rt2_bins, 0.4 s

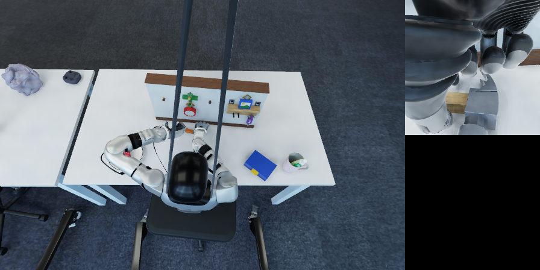R 396 15 14, 5 47 -88, 100 -6 3, 36, tips -39 69 131, -37 119 130, -32 75 77, -47 78 73, -57 81 60. L 335 120 175, 83 31 -46, 5 -87 -49, 77, tips 6 54 136, 2 147 128, 14 81 76, 29 84 75, 42 84 66. Camera -196 -47 1057, 48 3 -88, 9 -100 2

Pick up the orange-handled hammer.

0 128 128 129 128 128 128 146 128 128 128 128 128 128 128 128 128 128 128 128 128 128 128 128 128 128 128 128 128 14 128 128 128 128 128 128 128 128 128 128 128 128 128 128 128
